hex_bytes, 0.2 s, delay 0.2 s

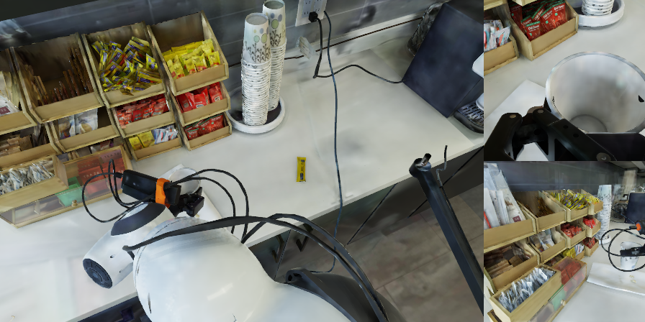R -154 729 418, 30 51 81, 94 -2 -33, 81. Camera 860, 0 83 56, 100 1 0

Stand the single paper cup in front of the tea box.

7305F869A8FA802758170
